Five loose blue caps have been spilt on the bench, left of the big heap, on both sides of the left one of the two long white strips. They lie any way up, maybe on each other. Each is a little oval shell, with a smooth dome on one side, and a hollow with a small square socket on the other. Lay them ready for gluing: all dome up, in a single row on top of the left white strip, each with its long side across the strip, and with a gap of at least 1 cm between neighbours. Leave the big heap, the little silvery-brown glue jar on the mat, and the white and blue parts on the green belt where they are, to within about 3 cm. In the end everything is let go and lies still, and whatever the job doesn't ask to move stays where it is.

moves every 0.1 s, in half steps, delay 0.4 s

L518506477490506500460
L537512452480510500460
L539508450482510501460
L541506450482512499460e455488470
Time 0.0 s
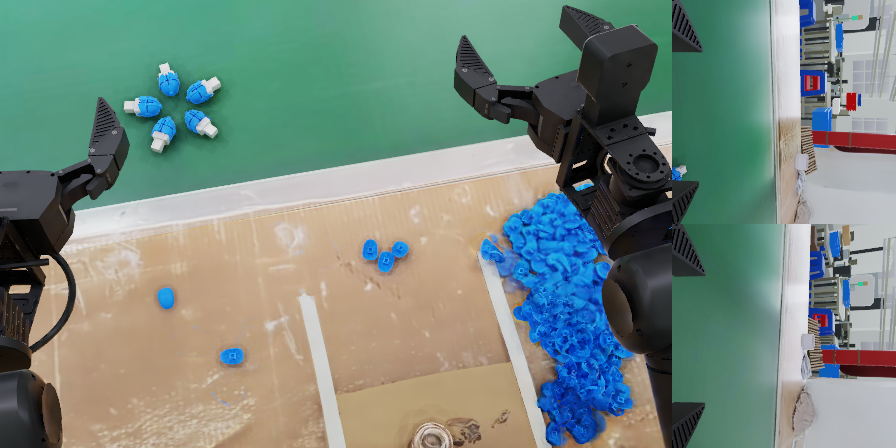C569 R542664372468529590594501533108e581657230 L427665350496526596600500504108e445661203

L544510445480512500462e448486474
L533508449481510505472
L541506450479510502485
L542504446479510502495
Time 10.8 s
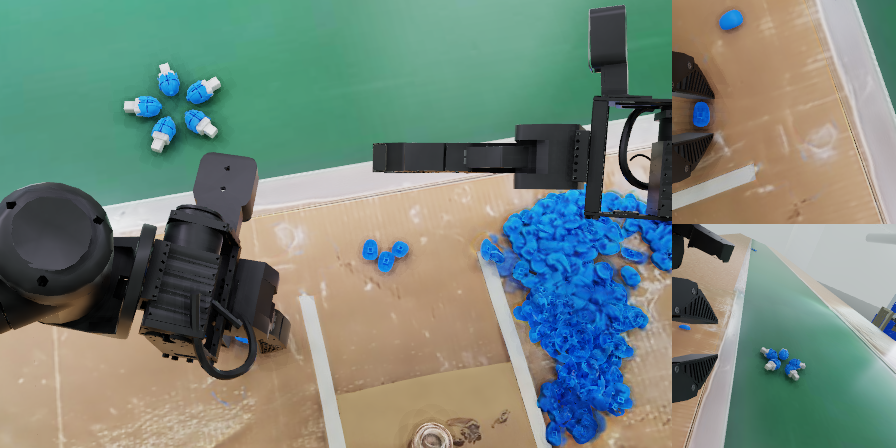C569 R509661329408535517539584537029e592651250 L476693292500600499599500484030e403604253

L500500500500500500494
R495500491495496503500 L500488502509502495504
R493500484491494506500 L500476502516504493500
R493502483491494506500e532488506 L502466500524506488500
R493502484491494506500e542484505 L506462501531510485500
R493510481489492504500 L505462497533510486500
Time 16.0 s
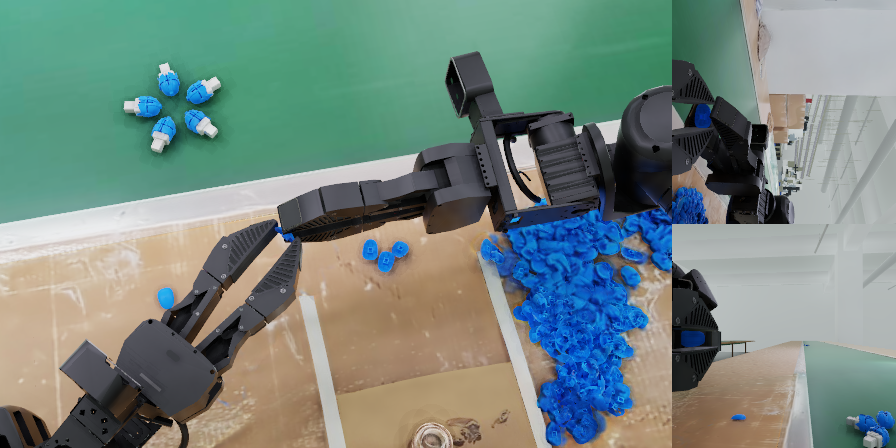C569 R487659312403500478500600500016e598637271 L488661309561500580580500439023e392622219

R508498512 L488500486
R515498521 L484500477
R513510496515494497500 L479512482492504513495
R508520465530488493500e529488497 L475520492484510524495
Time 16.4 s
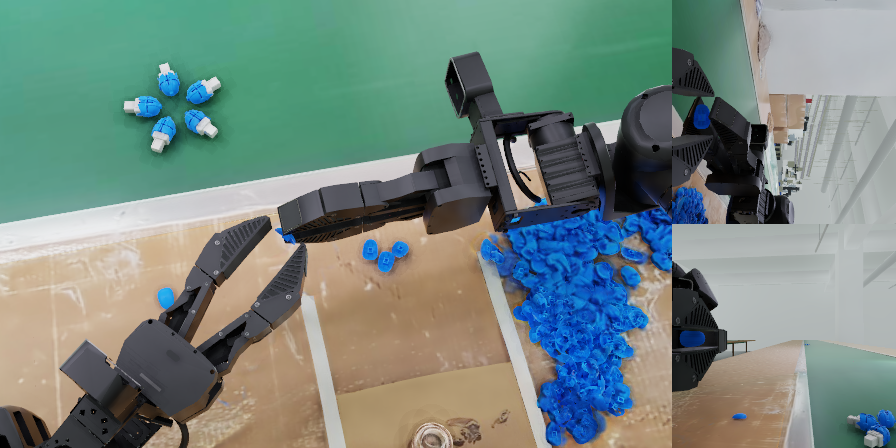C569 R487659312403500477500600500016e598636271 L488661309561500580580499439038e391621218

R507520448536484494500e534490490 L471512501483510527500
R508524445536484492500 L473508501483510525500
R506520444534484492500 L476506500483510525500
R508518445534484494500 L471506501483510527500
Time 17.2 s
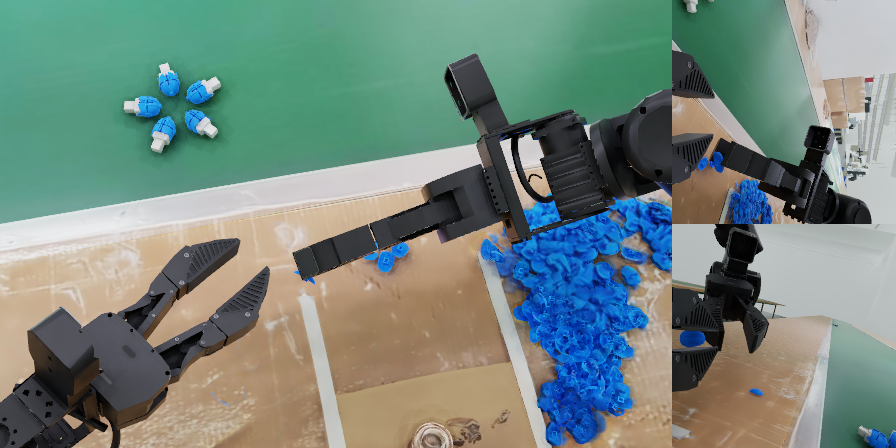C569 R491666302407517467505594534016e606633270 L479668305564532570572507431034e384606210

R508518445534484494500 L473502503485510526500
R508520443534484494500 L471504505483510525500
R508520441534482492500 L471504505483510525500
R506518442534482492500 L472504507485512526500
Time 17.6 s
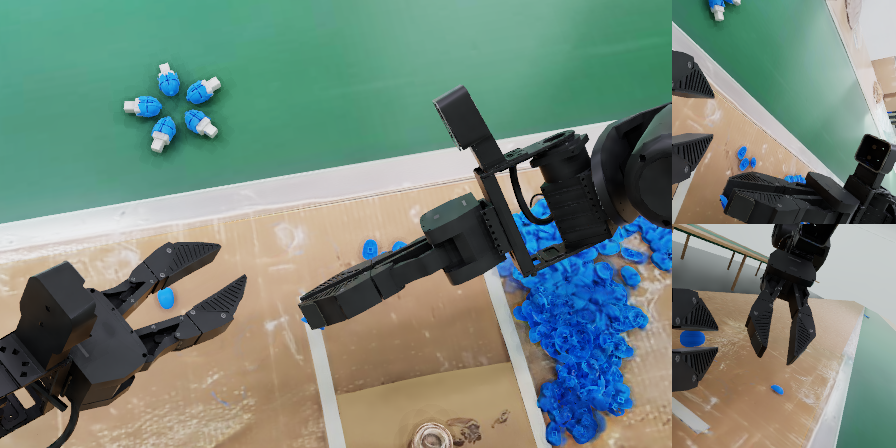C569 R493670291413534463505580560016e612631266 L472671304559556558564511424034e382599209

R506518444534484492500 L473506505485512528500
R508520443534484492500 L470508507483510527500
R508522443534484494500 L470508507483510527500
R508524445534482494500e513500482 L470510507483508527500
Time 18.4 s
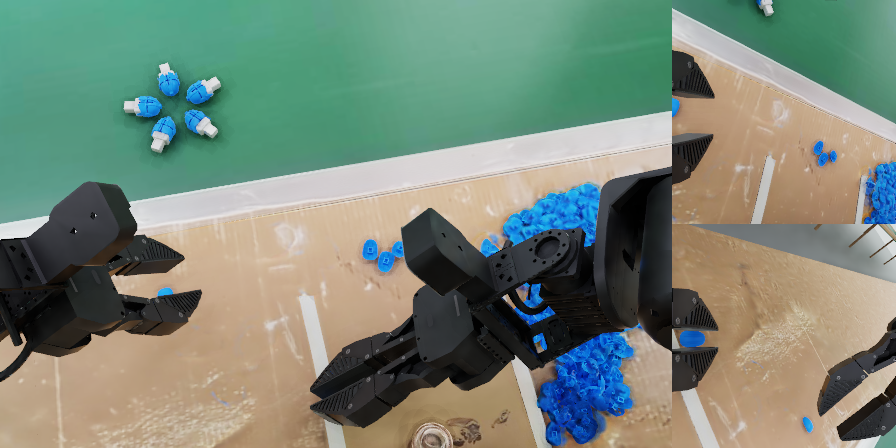C569 R496680272427561470495538592016e621628261 L460678303537588529547509412034e385597223

R503520482525488494500 L484518501486506520500
R500512476519490495500 L489514502489506516500
R501512484519490495500 L491514503489506514500
R500512490521490496500 L491514503489506516500
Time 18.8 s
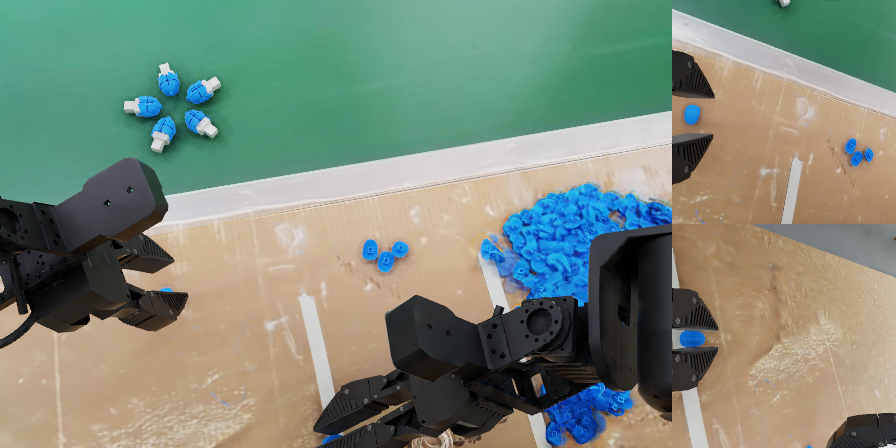C569 R497684266431569476489523597016e621628260 L457680303527594521542508409034e388597232

R500512488521490496500 L494514501489506518500
R498506489513492498500 L493508503492504513500
R498506489 L495508503491504515500
R499510496 L491512503486506520500
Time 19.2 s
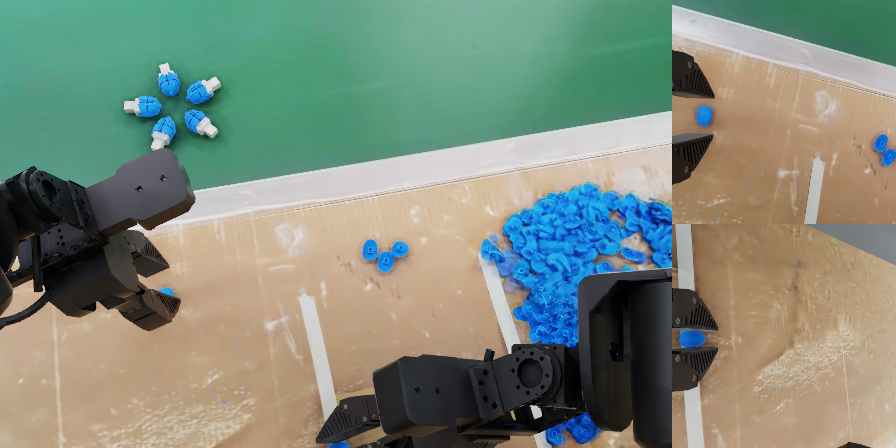C569 R498687264436575483483508598016e621628260 L455684303516598511536504407034e392597241

R501510496 L498508502489506516500
R501506496 L493502503497502508500
L496500501
L496500501
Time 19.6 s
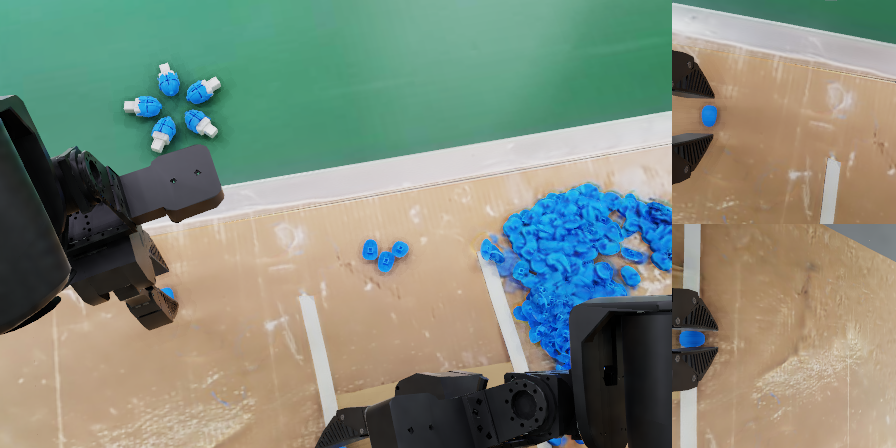C569 R497689263437577487479500598016e620628261 L454686303505600503532501405034e397595249

L496500501
L496498501
hold
hold
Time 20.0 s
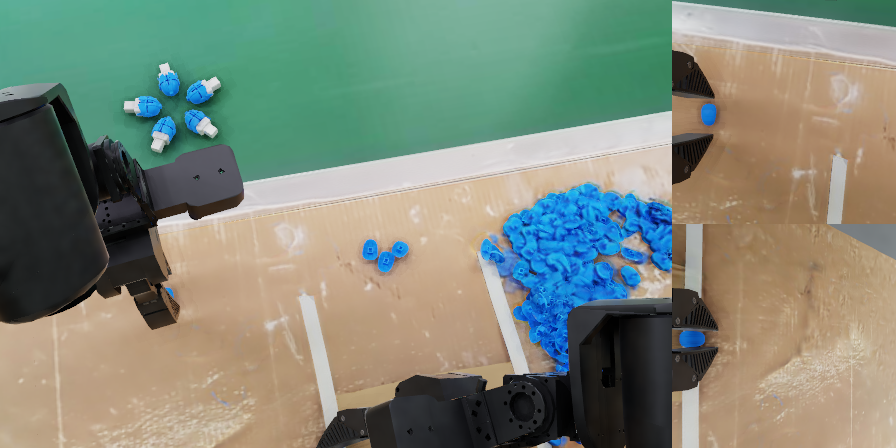C569 R498690262437577487479500598016e620628261 L454687303500600500530499405034e401594254

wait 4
R500500500500500500514 L500510502
R500500500500500500511 L500520500
R500498500500500500508 L500526498
R500494500 L501526496
R500482500 L500520498
R500472502 L500514498
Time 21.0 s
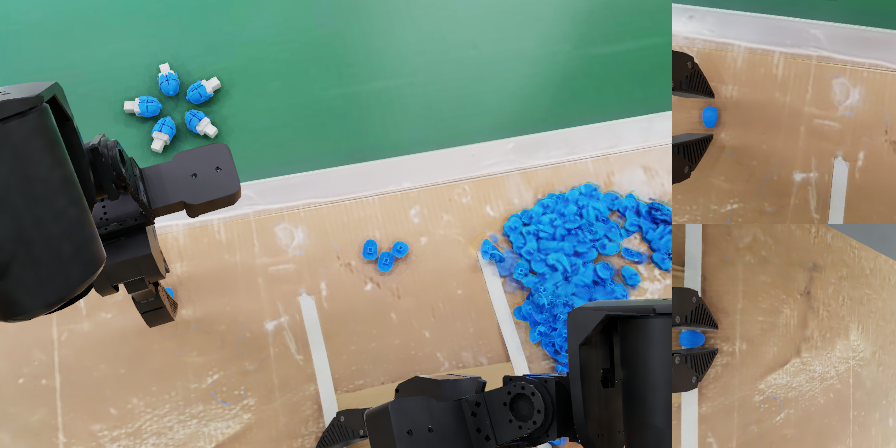C569 R497690262437577486479500598021e620628261 L454688303500600500530500405034e401594254

R503466519499506496500 L502508500500500500482e505492507
R508466534494510491500 L502504498500500500482e505488507
R508466548494510491500 L500498502500500502487
R509472554494512489500 L500500502500500502494
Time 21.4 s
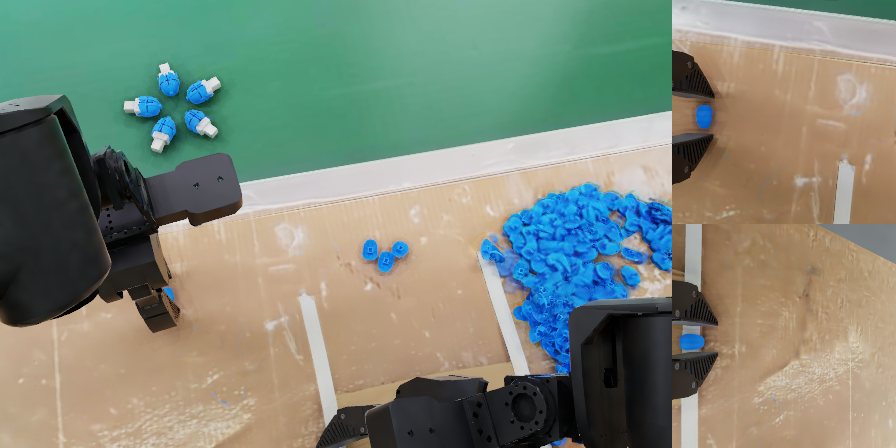C569 R498688262438577486479501598025e620628261 L454692303500600500531500405034e401596254

R511480555494512489500 L500490502500490500494
R508482556494512491500 L500476500500482500494
R513486555494512489511 L520466491500472500504
R513488553494512489511e477484539 L538464478500464498500
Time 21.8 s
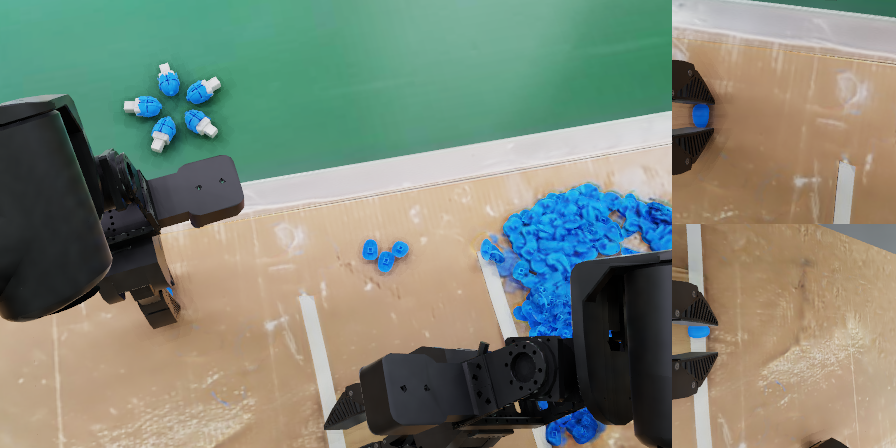C569 R501683268444581484486510599025e615630265 L454692303500600499530499405023e402595255

R513488553492512488508e481474541 L556472471501464496500e521508520
R518492560494512487500 L552476473502460500500
R512492557494512489500 L557480465500456500500
R513494553492512488500 L566478459500450500500e504458511
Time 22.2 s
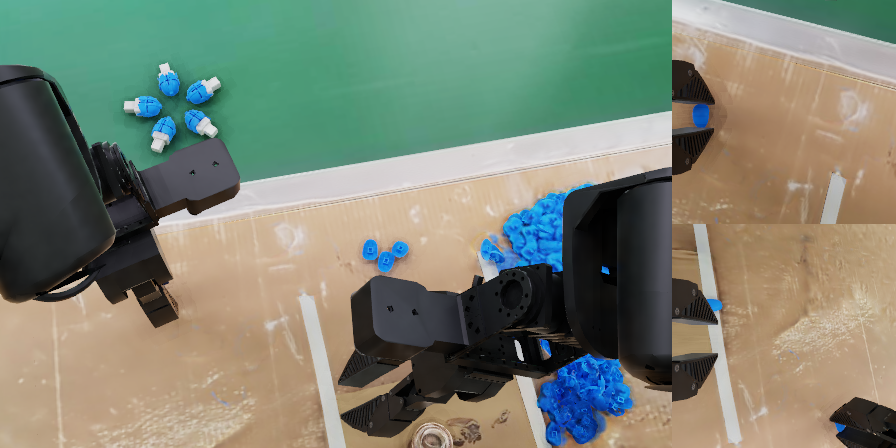C569 R503681276449584484494516599031e610631269 L455688301499600499545499411023e403597255

R513496553492512488500e487462540 L565482457500444502500e499454506
R517496556492512488500 L555486455499440506500e496464501
R519498554492512486500 L545498451497446508500
R517500552492512486500 L541508452497460506500
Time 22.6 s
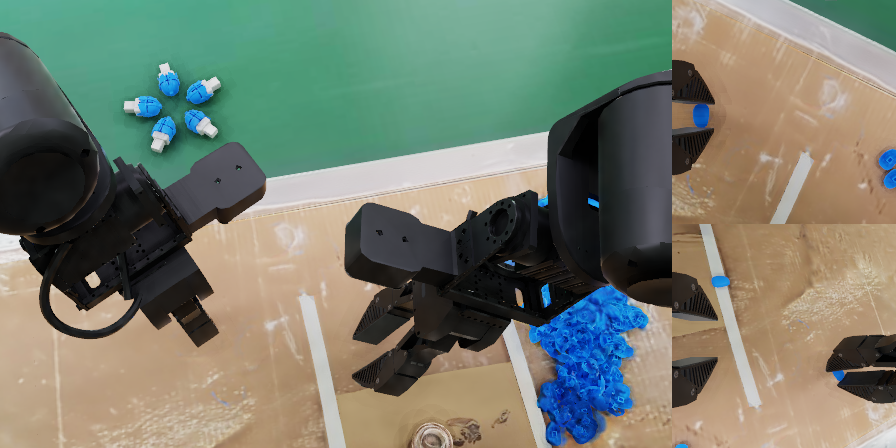C569 R507680287456588481505523597036e605626277 L467685294503600499563498423023e405597257

R517500552492512486500 L550508458500464502500
R517502552492512486500 L553510454498466500500
R517502552492510486500 L553512453496466499500
R516504549492510488500 L553514454498466500500
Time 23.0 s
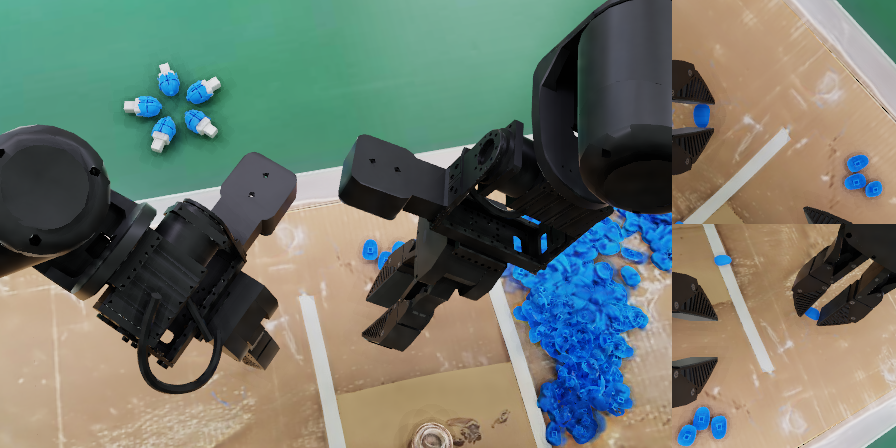C569 R510680297462590479515529595036e601619284 L478683287500600500588500452023e404594257

R511502532497506493500 L534510467498482498500
R511504530495506491500 L528510470498482498500
R512506535494508489500e482458523 L529512477500472500500e514508511
R511502532497508491500e491458519 L527510472498482500500e517496517
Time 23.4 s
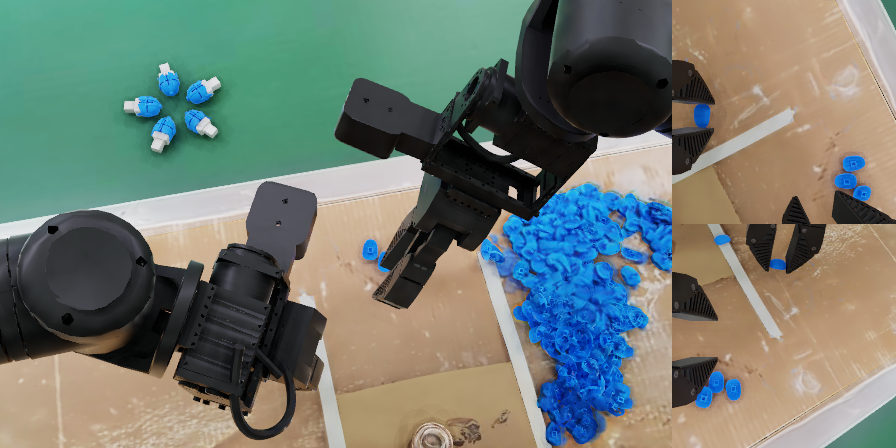C569 R513681306468592476525533591036e597612290 L488685280500600500598500478023e405598257

R511502528497508491500 L518510479498482500500
R512506526494508491500 L517512487500474500500
R507506519495506493500 L518512481498480500500
R505506517495506493500e483468513 L516512480498480500500e518500515
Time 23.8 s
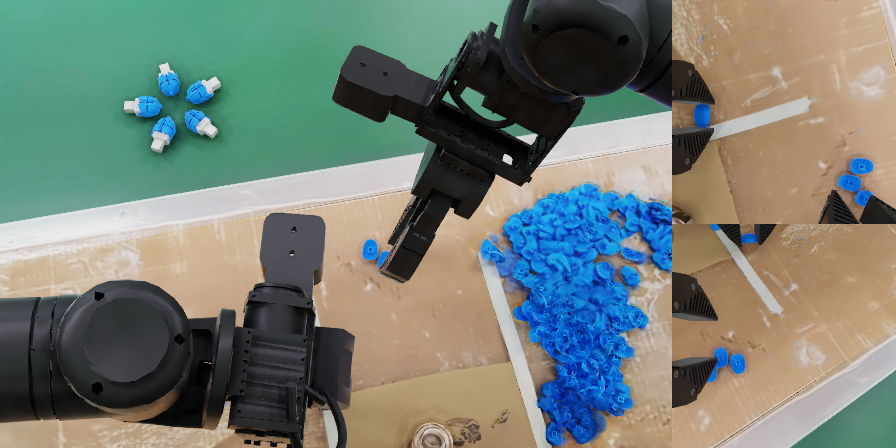C569 R515682312472592474531535588036e594607294 L494687275501600500600499493023e407602258

R506506513495506493500e481464515 L510512488498478500500e519494518
R511504520496508489500 L508510487498480502500
R506502513497506493500 L506506491500488502500
R501506506497506493500 L506510489
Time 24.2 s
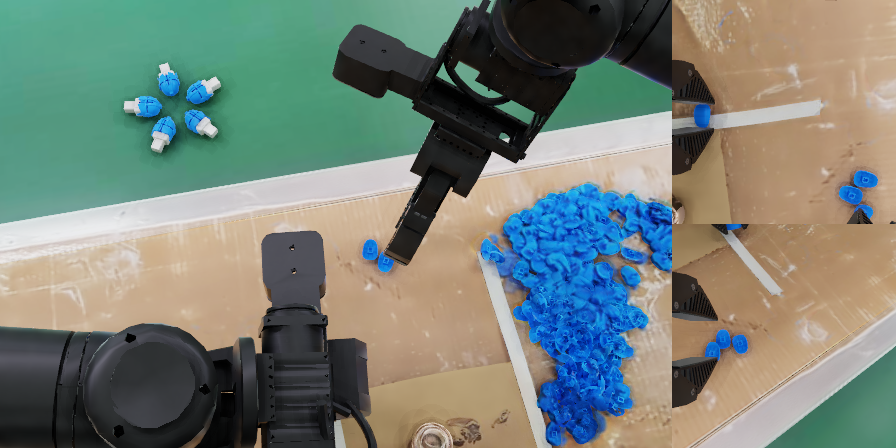C569 R516683315475592471537537585036e590604296 L496689274501600500600499509023e409604260

R503510505494508491500e472474511 L503514492e510486512
R499508504493506493500e476468512 L503512494e512480514
R508502512 L498504500
R503498505
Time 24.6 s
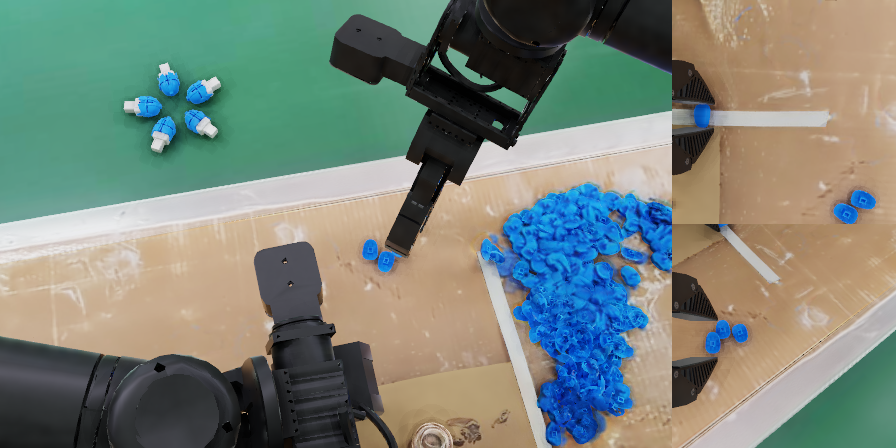C569 R517685318479593469544537582036e586599298 L498691273500600500598500520023e413604262

hold
hold
hold
L502500500500500498514
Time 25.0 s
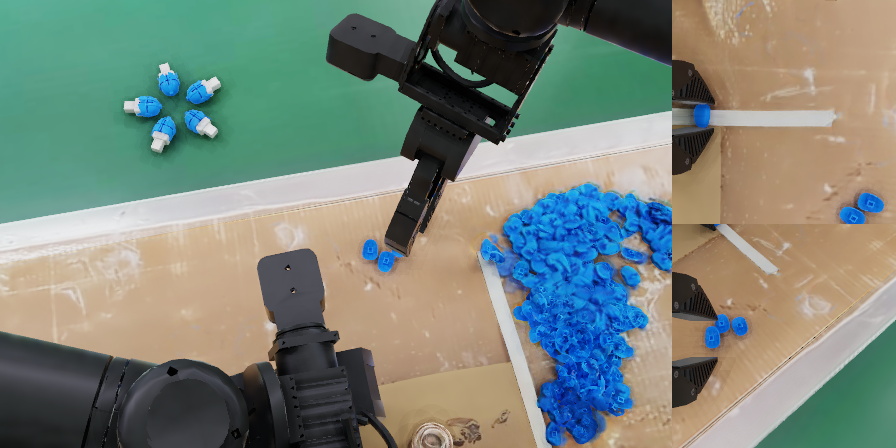C569 R517686318481593467547538580036e583596299 L498692272500600500598500520023e414602263

L502500500500500500511
L498498500500500500508
Re501472504 L498494498e505478509
Re501466504 L498482500e503470509
R509500506 L500472502
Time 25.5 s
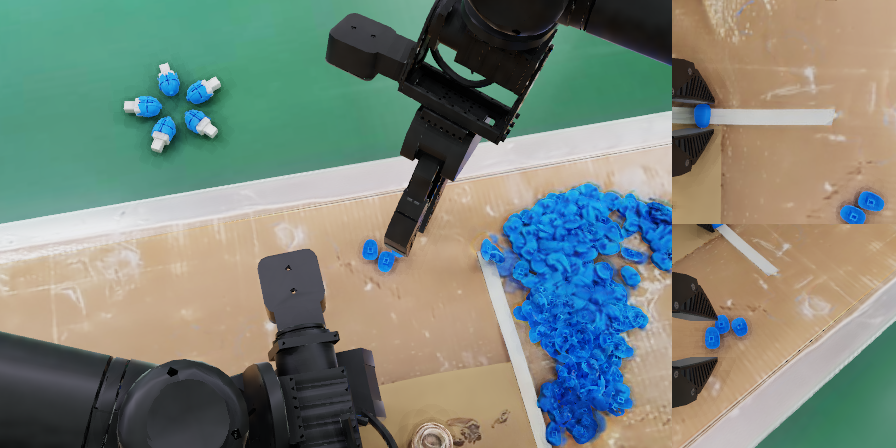C569 R517686318481593467547538580036e583595299 L498692272501600500598499520028e414602264

R502504498498494502500 L486458512501498494500
R499510494493488503500 L470446521504498487500
R499514492493484503500e483482505 L462440530507498485500
R499508496498490502500e487480504 L477462516504500491500
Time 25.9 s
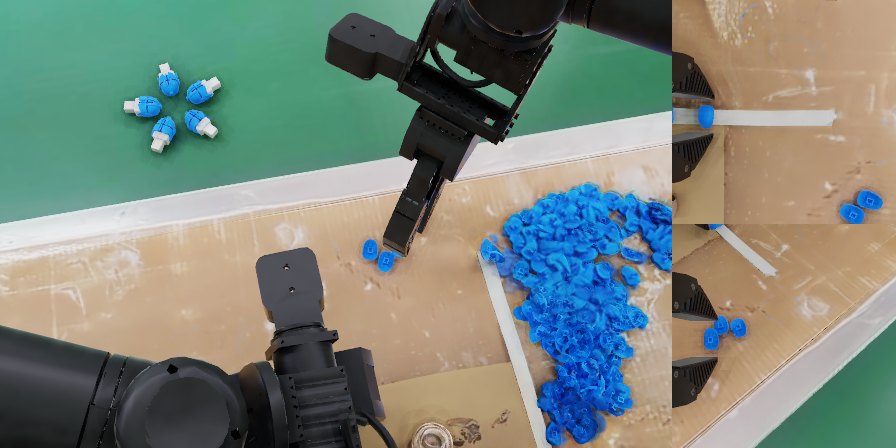C569 R517686318481593467547538580036e582592300 L498690272501600500598499520033e413598264

R506508501 L470472523504498491500
R500510498 L454474528504498487500
R497512493 L446470539506496487500
R497510493 L463480528504498491500
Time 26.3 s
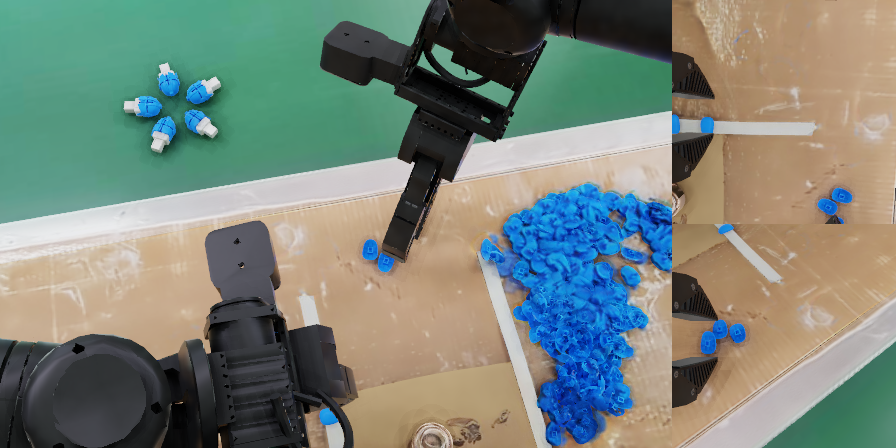C569 R517688317481591462540542581036e580590300 L493681276509600502597491521033e403593256

R499506494 L467488525503498492500e473506455
R499506496e496488501 L468492523503498492500e475510455
R499504496e496486501 L470494521501496492500
R504502503 L477496516501498494500
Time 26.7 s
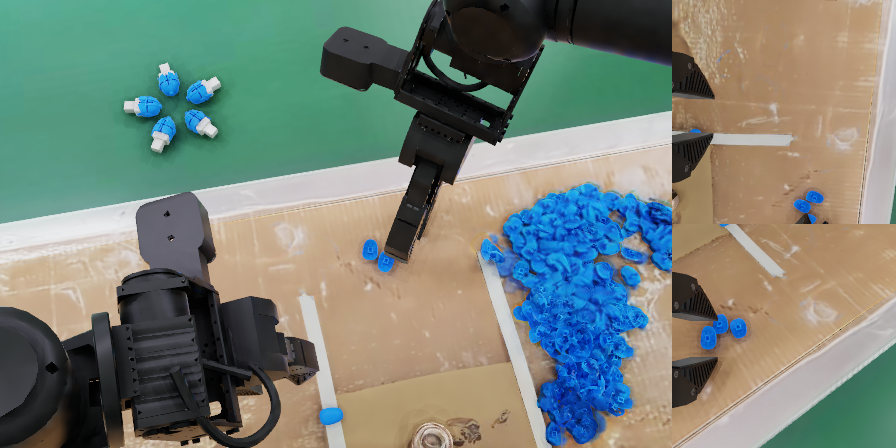C569 R517689317482591463539541582036e580589301 L484675281518598505596481521033e393589244

L479496515503498496500
R498502500 L481496513503500496500
L486496512
L486496512501498496500
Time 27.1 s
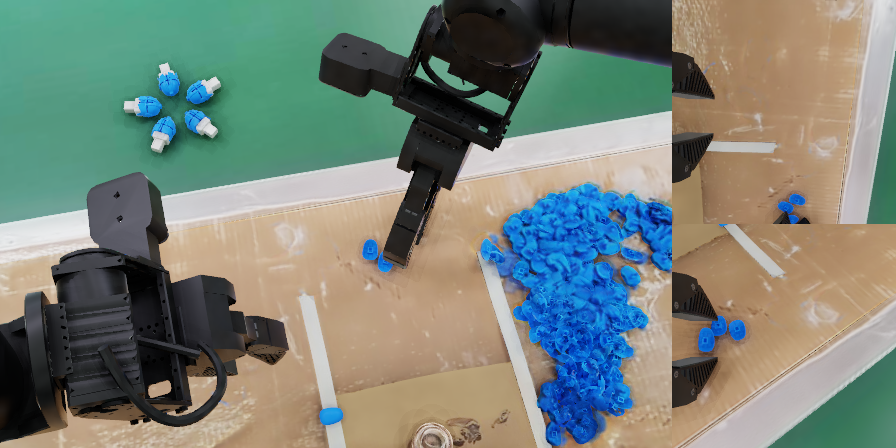C569 R517690316482591462540542582036e579588301 L479674284523597506595476522033e389590237

R500502498 L486496510
L484496511502498498500
L490496508
L495498505
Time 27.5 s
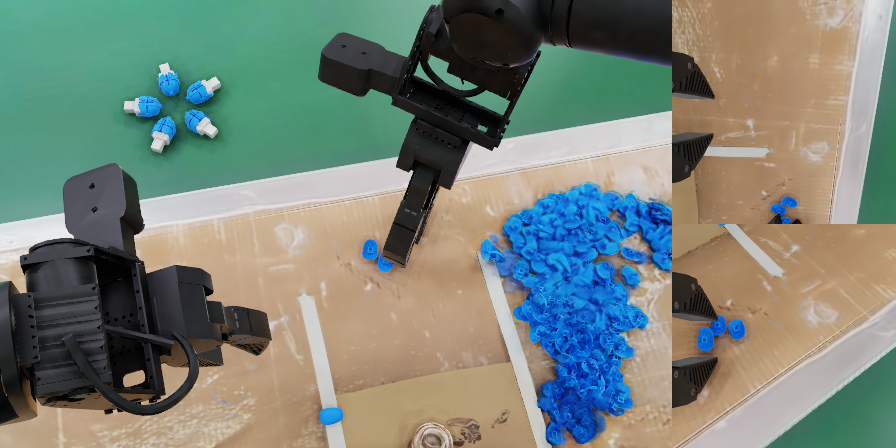C569 R516690316482591462539542582036e579588301 L476673287526596507594473522033e387589234

Re498490502
Re498490502
R504502501
hold
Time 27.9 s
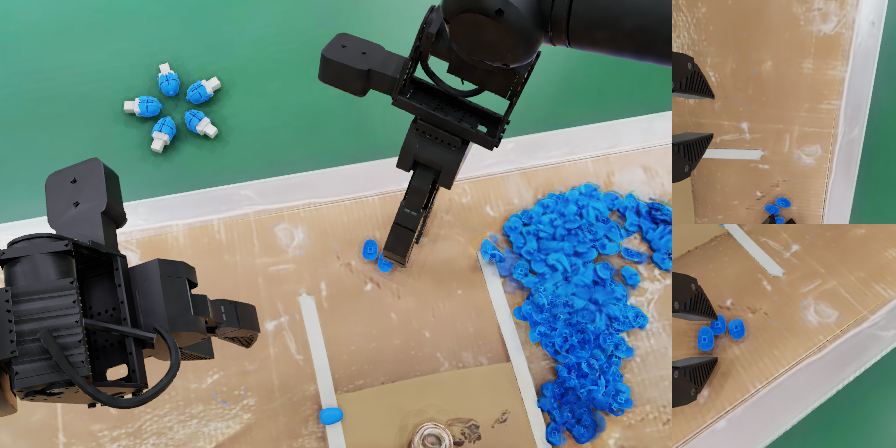C569 R517690316482591462539542582036e579588301 L474673288526596508594472522033e387589232

hold
hold
hold
R502502500500500500480
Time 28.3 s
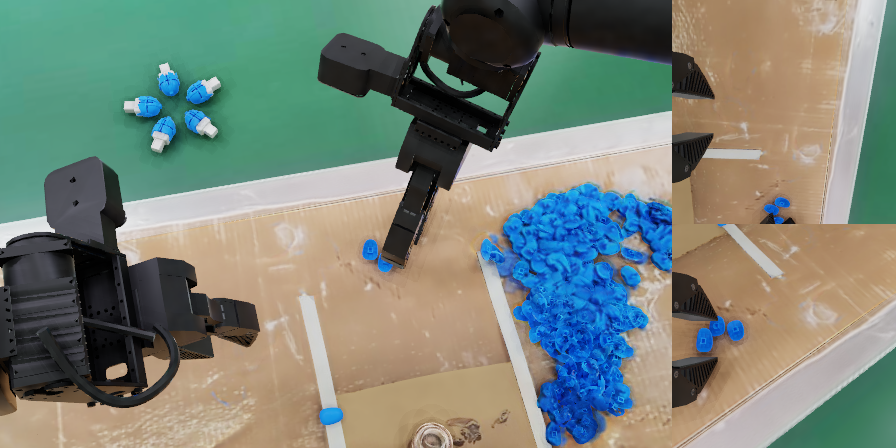C569 R516690316482591462539542582036e579587301 L474673288526596509594472522033e387589232

R502502500500500500480
R500500498500500500485
R498498498500500500494
R498498498500500500494
R498500498498500500494
R498488500505502507504 L496498511502500486500
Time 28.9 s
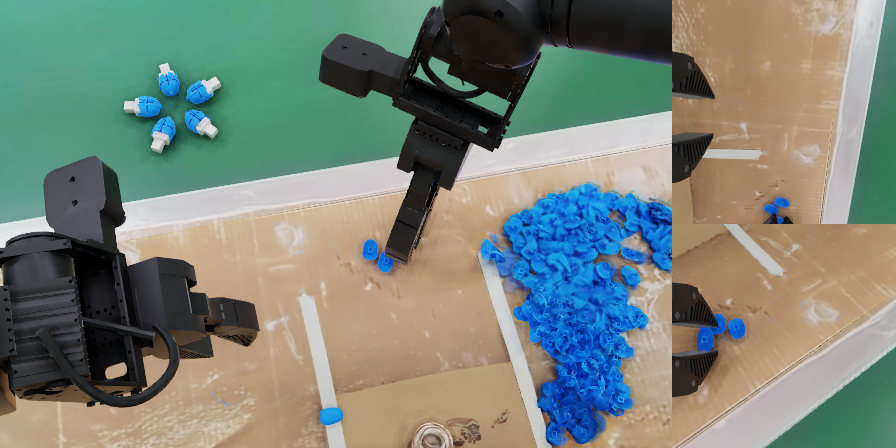C569 R517691316482591463539542582023e579587301 L474673288526596509594472522033e387589232

R498476502509504516500 L490496523506498475500
R494460499514504527500 L479498529506494475500
R490452500519504532500 L482498523506496475500
R487450496521506532500 L483498525509496473500
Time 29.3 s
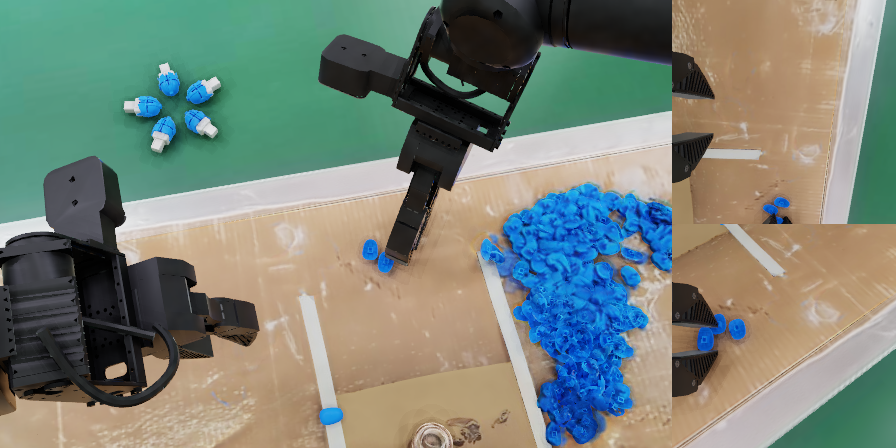C569 R517690316481591464539540583023e583587300 L475672289531595509592468521033e386590230

R483454493521506532500 L481498525507496473500
R480458486519504532500 L484498524506496475500
R480460486519504532500 L483496527506496475500
R476462486519504532500 L486494524507496473500
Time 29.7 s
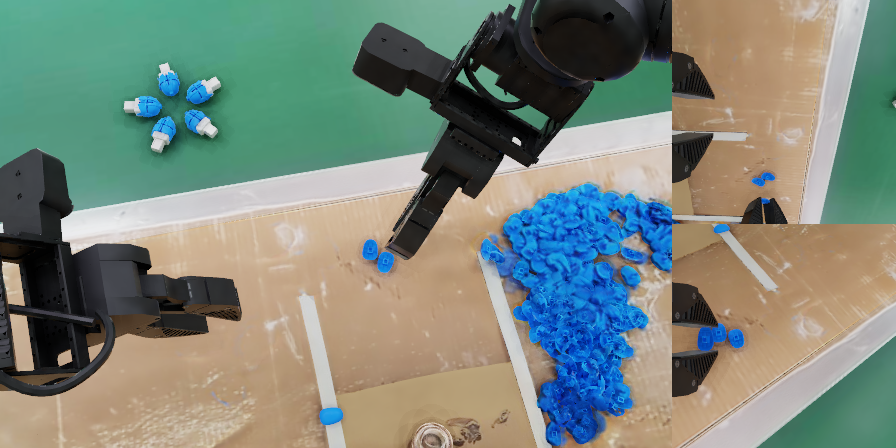C569 R516684316465590475535538586023e598586296 L472671294547587516585451520033e384591223

R475466483519506532500 L485494528507496473500
R471468483519506532500 L490492525506496475500
R471470481519504532500 L494492525506496475500
R471472481519504532500 L502488523507496473500
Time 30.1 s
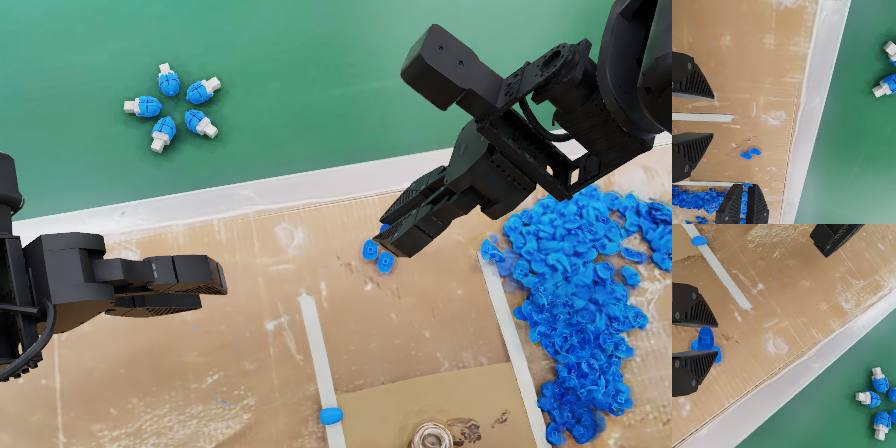C569 R511676315444582489530532590023e615588287 L469669300563574522572433518033e383592219

R471478481517506529500 L506490521507496473500
R469482480517506529500 L515490519506498475500
R467482480517504529500 L520494516506498475500
R467486482517504529500 L526496513507498473500e508528514
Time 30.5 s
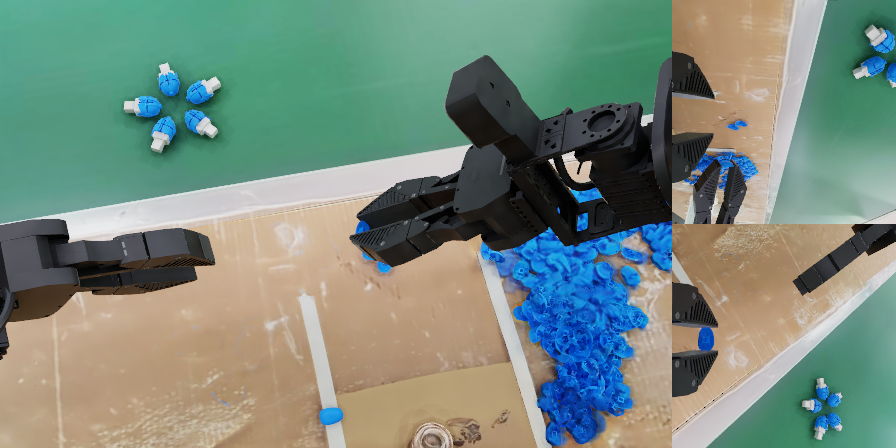C569 R505669313426568504526524593023e625592278 L468665306576558528556419515033e383593219

R466488486517504529500e496548487 L527500509506496475500e508532512
R480500488507502517500e495536491 L518502503503498484500
R483500493507504517500 L518504501503500484500
R477488502514504523500 L521498508505498481500
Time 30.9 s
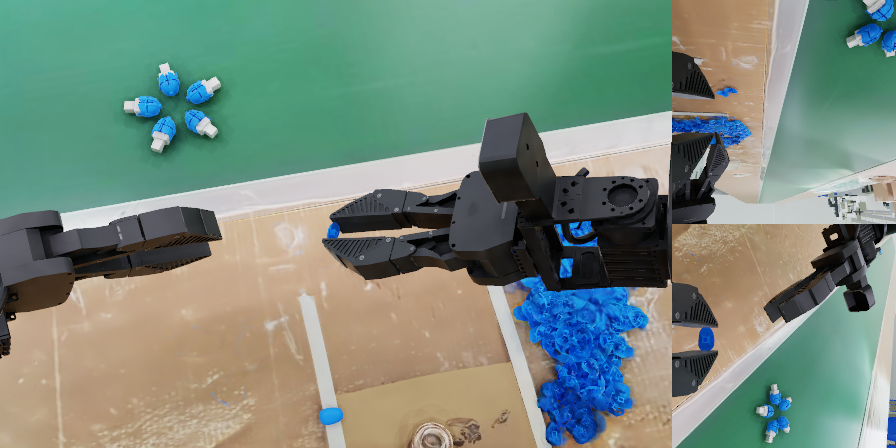C569 R497663310412545517525514596023e629598272 L472661310587537533536407510033e384597222

R481500495509504518500 L520506503503498484500
R486504500509504516500 L516506501503498484500
R486498500511502518500 L516506501503498484500
R486502501511504518500 L516508499503500484500
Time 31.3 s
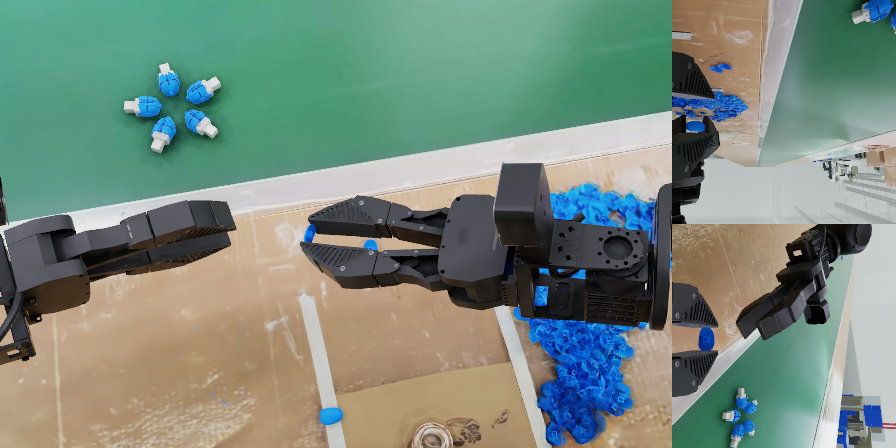C569 R492661309407529522525509596023e627605271 L476660312590523536523403506033e386601225

R491504503506504511500 L510506500502500490500
R492504501510502514500 L510508502502498486500
R489496506516504523500 L514504502506498479500
R489504504511504518500 L514510499503498484500
